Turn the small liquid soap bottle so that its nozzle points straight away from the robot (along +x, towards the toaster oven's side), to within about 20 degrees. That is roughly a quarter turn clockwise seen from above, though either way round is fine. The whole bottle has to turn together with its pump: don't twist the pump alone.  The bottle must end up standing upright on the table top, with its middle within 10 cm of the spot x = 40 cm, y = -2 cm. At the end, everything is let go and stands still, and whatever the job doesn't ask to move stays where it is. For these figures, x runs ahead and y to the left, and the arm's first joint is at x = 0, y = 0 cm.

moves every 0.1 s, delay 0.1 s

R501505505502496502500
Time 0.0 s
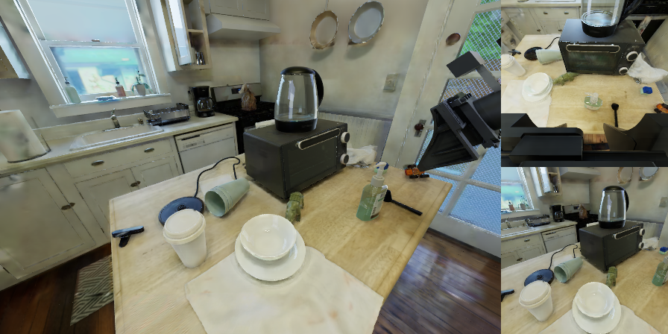C527 R588546335454568558579500562074

R502510510503491504500
R502518514505485507500
R503527516505480507500
R500531516506476508500
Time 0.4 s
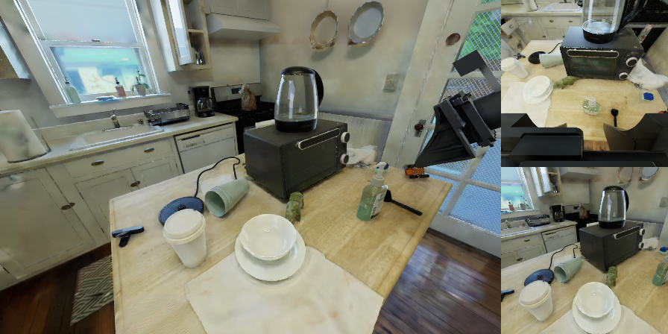C527 R590548339447562558574502567074

R496528516507473509500
R494527517508472511500
R493528516508472510500
R492526509505477507500
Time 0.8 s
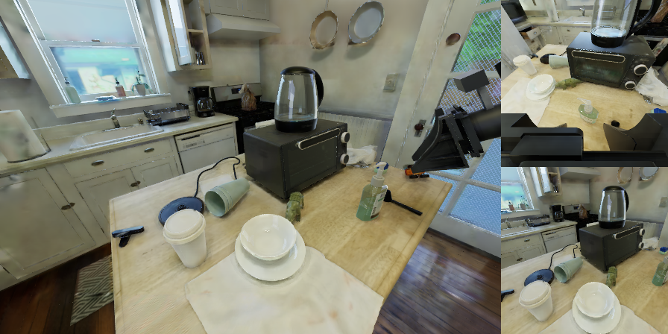C527 R592553346430551550559502580074

R492525505504479506500
R493522504504481506500
R497524505502483506500
R500527504500486505500
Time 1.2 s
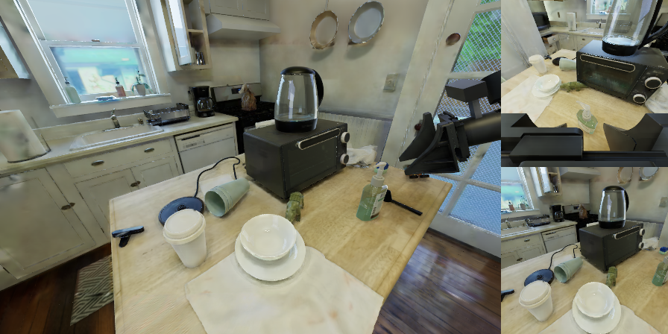C527 R591556350420543541545500589074

R499527501499487504500
R499525499499489504500
R500524499499490503500
R501525499499490503500
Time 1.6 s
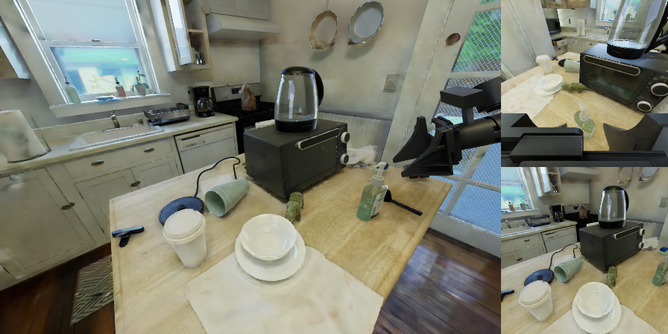C527 R590558352415539535537498593074

R502525499498491502500
R501523497497493502500
R501519495497495501500
R501516495497497501500
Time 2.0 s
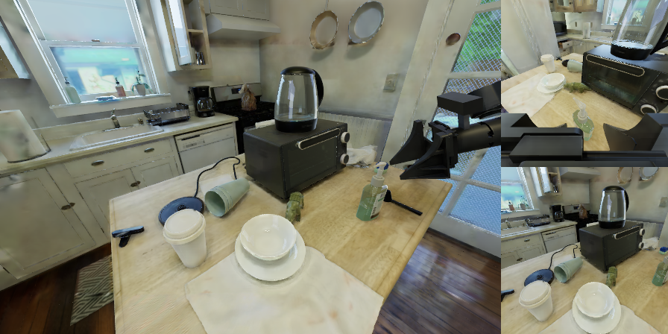C527 R591560353412536530532497595074

R501517495496498500500
R502517495495498500500
R502517495495499500500
R502514496496499500500
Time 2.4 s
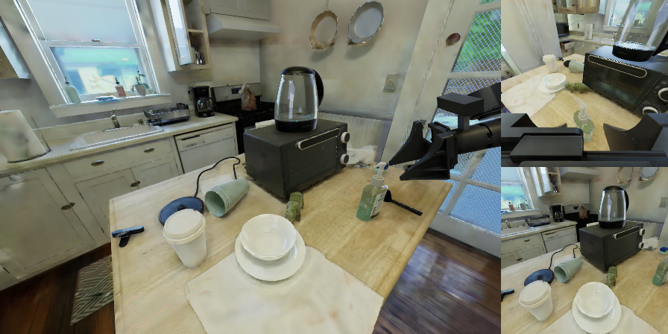C527 R591562353411536528530499595074

R501508497
hold
hold
hold
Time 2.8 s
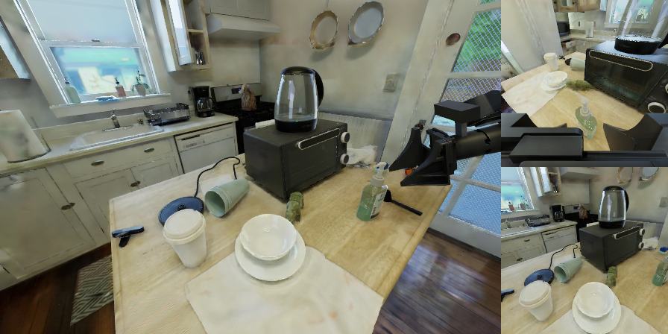C527 R591564352411537527529501596074

R493502502
R486504504
R481507505
R479509505
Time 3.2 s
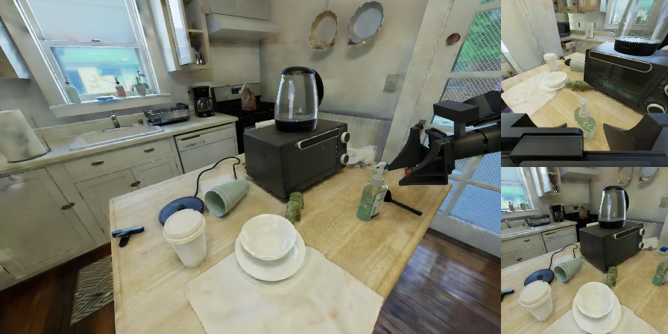C527 R589565353410536526528500596074

R481508505499503499500
R485506507499504498500
R489505508499504498500
R490505507499504498500
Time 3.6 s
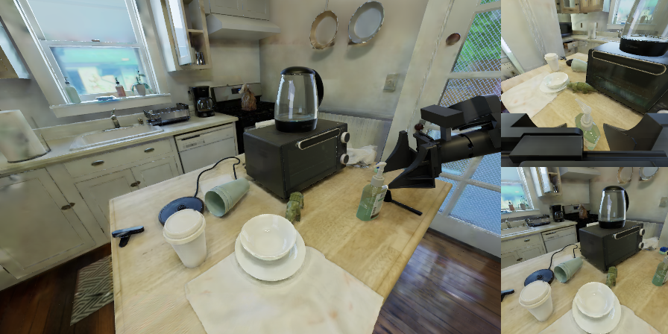C527 R584567353410536525527500596074

R490504507499504499500
R489502508500504499500
R489501508500503499500
R491501507500503499500
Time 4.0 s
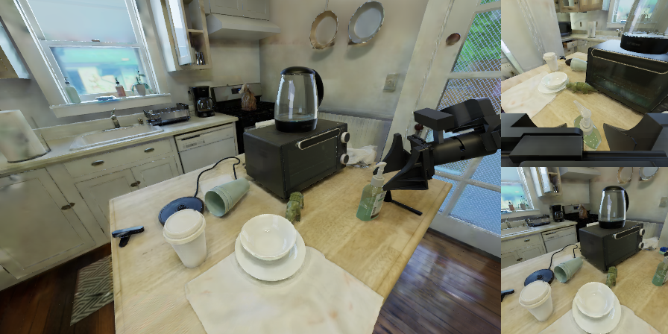C527 R582569354410536525527501596074

R494499506500503499500
R495497506501504499500
R496496506501503499500
R496497505501503499500
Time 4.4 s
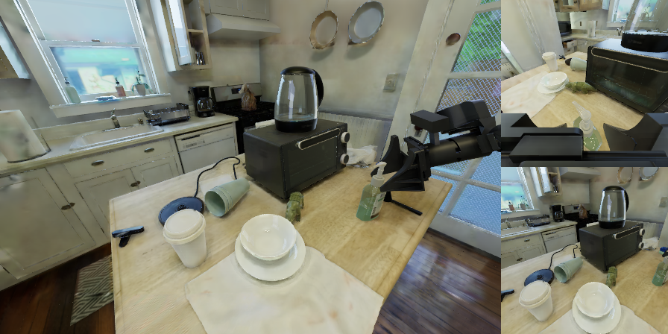C527 R581569355410536525528501596074

R496497504500503499500
R496497504
R498496504
R499496504
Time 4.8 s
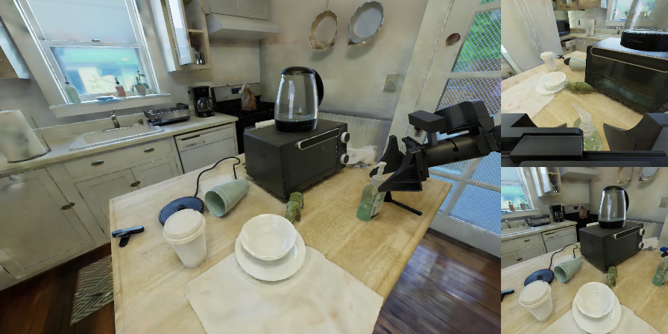C527 R580570355411537527530502596074

R500495504
R499496503
R499496502
hold
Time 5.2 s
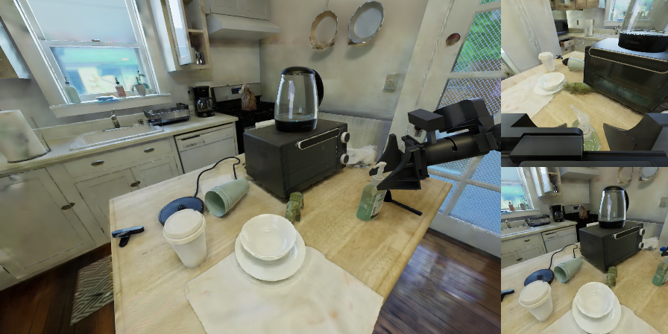C527 R580569356412537528531501595074

hold
hold
hold
R500501499500500500460
R500501499500500500460
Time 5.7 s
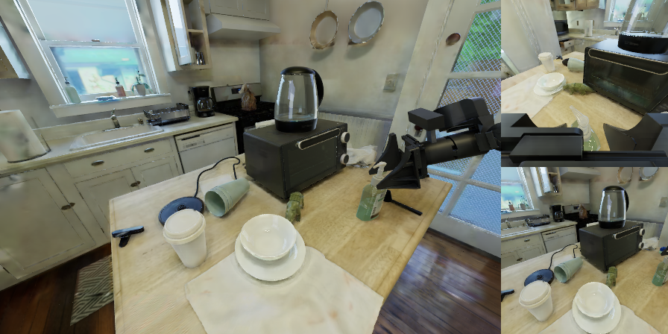C527 R580568356411537528531501595060

R500501499500500500460
R500501499500500500461
R500501499500500500474
R500501499500500500476
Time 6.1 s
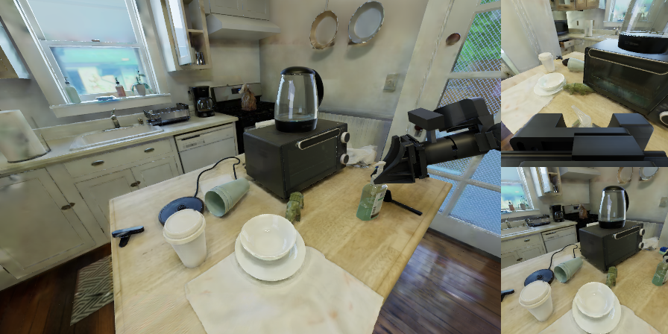C527 R580568356411537528531501595024

R500501499500500500476
R500501499500500500476
R500495499500502500490
R500490500500504500490
R501487500500512500490
R502485500501519500490
R503486500501525500490
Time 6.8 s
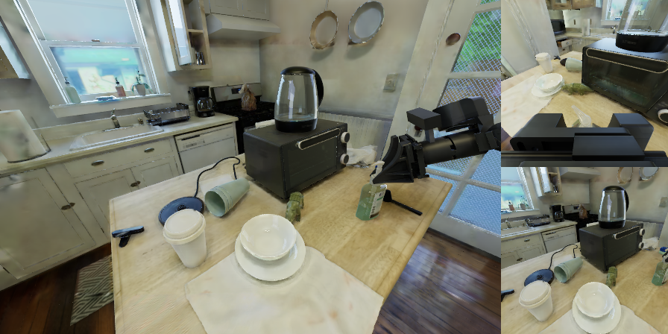C527 R580568356414539534538502593024

R504486501502528501490
R505486506503530502490
R507487508504531502490
R509486509504532502490
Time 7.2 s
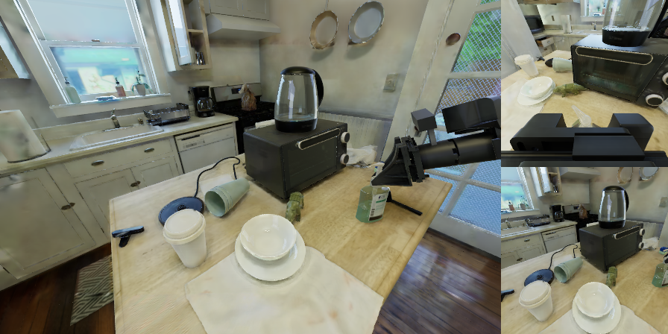C527 R579568354424541550556502583024

R510486509504532502490
R511487509504532502490
R512487508504533503490
R513487507505533503490
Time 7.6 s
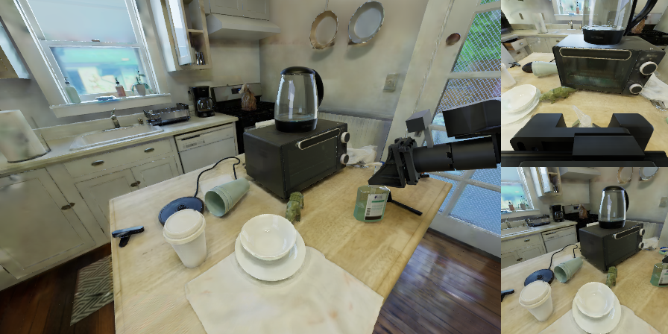C527 R578568355443542571578499563024

R515487506504533503490
R516488506504533503490
R516488507504533503490
R515489507504533502490
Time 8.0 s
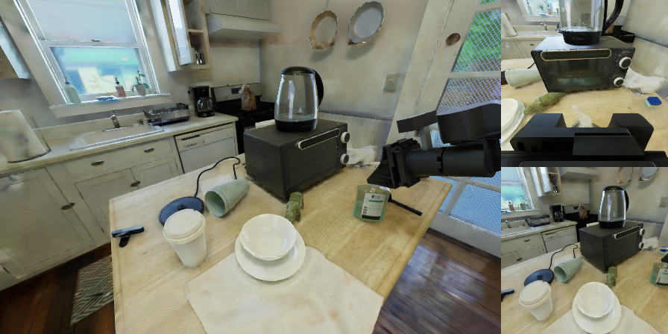C527 R579567355465540585592498539024

R513490508503533501490
R512494507502533501490
R514499505501533500490
R515500503500525500490
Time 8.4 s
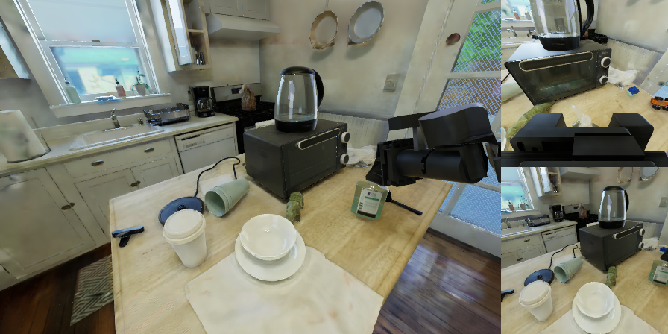C527 R579566357489537592599499512024

R516503502500519499490
R515503501500513499490
R510504501500510499490
R506503500500508499490
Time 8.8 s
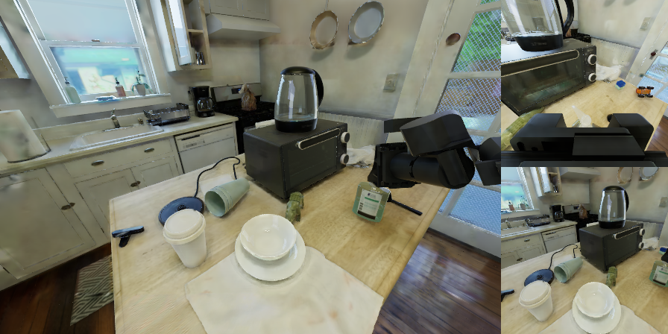C527 R582568357503537593600499498024

R504502500499505499490
R504502500499504498490
R504502499498502498490
R504502499498502498490
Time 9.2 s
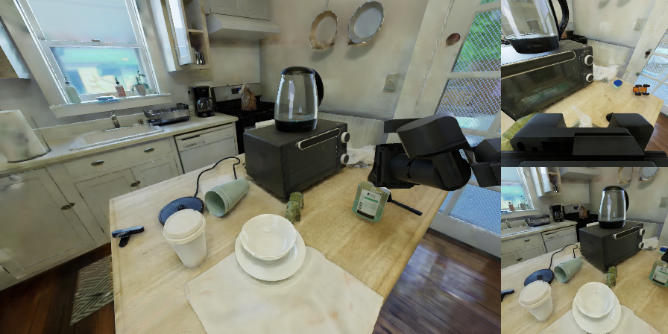C527 R582568358505536593600500494024

R504502499498501498490
R504502499498501498490
R503502499
R503502499
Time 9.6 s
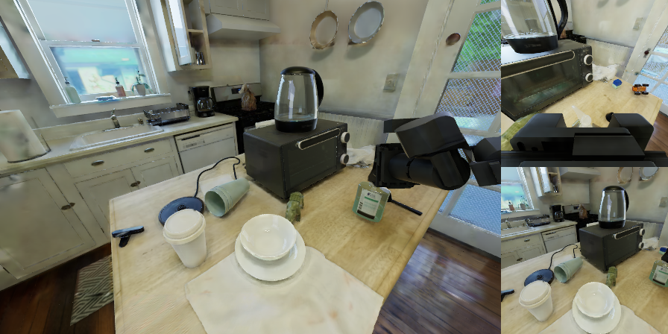C527 R582568358506537593600499494024

R503502500
R503502500
R502502500
R501502499
R501502499
R501502499
R501502499
R501502499
R501502499
R501502499
R501502499
R502502500
R502502500
R501502499
R500502499
R501502499
R501502499
R501502499500500499532
R501502499500500499532
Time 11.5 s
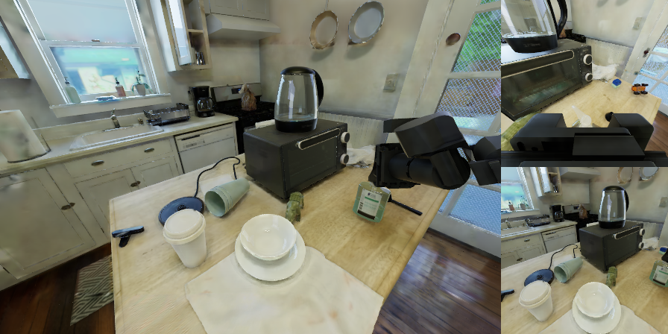C527 R582568358507537593600499493025

R501502500500500499530
R499499501501500501509
R498498501
R498497501
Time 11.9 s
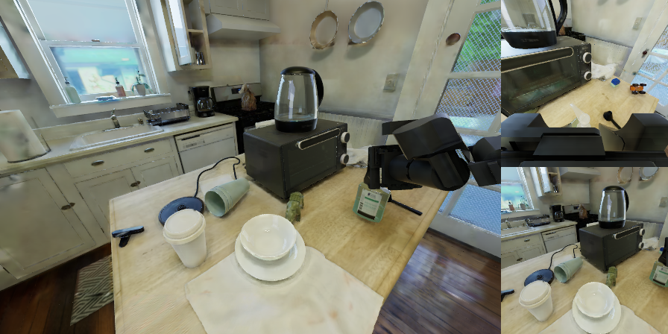C527 R583570357508538592600496493055

R498497501
R498497501
R497492492501500502518
R497487482501500502518
R496483473501500502508
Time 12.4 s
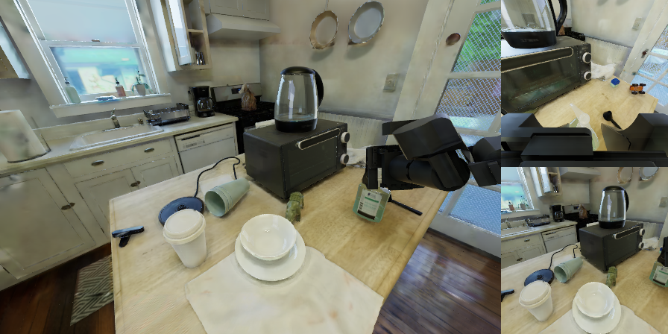C527 R583570356508538592600495493075

R498480470
R502479473501501503500
R506483478500502502500
R506488482
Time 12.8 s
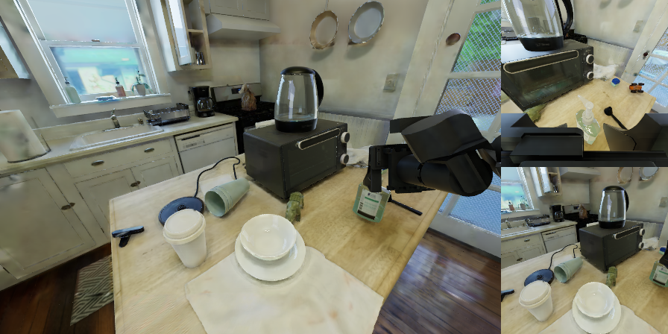C527 R580565349506537593600496495074

R505489484
R504489486
R503486487
R502484488501501503500
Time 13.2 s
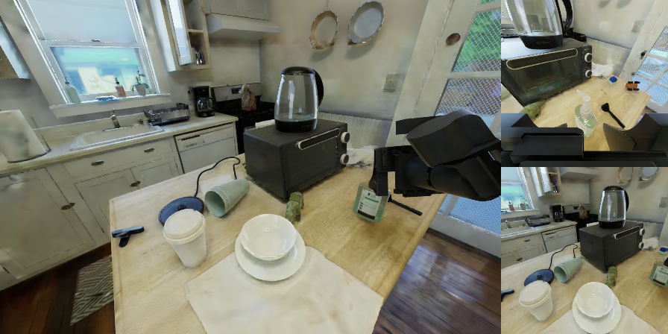C527 R581565345507538592600494494074

R501483488501501503500
R500483489501501504500
R500483492502501504500
R500483496502501505500
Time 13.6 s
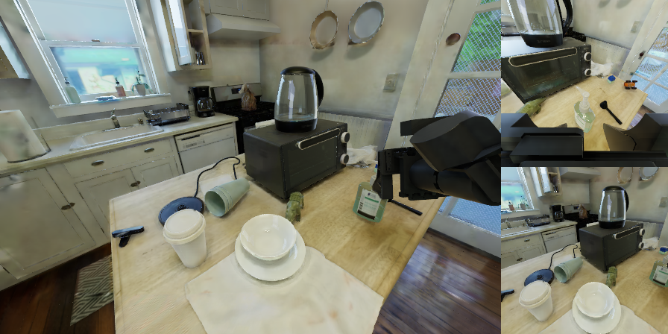C527 R582565342508539592600493494074

R500483498502501505500
R499483498502501505500
R499484498502501505500
R499484498502501505500
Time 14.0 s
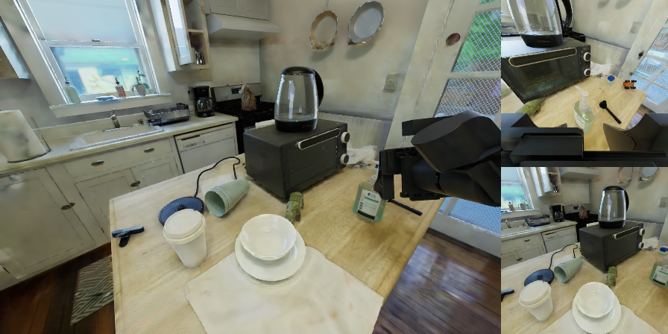C527 R582565342509538592600493494074

R498484499502500504500
R497488500501500503500
R497493500
hold
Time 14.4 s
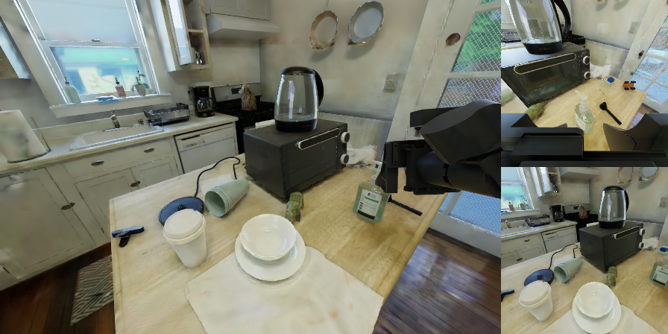C527 R581560342507537593600498493074

R500503499
R500503500
R500502500
R500502500
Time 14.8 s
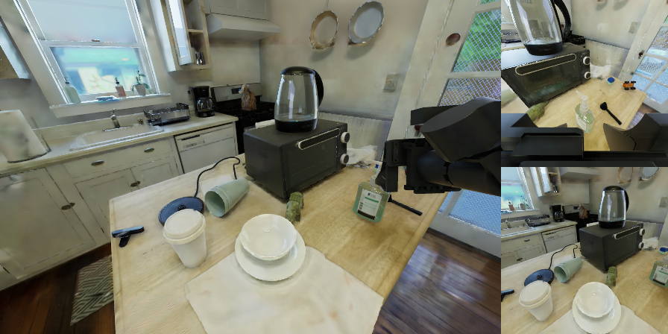C527 R582560341508537593600498493074

hold
hold
hold
hold
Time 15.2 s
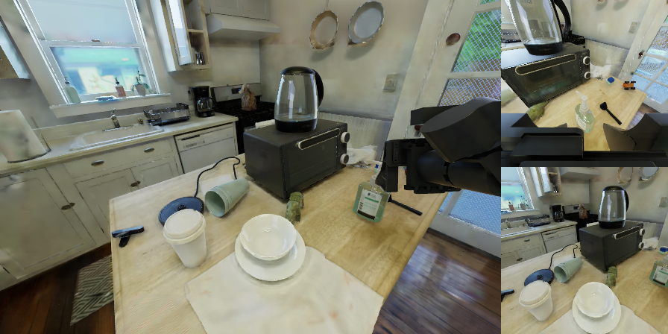C527 R582560341508537593600497493074

hold
hold
hold
hold
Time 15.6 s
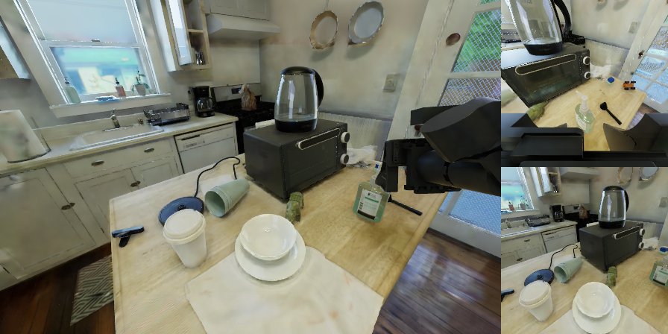C527 R582560341508537593600497493074

hold
hold
hold
hold
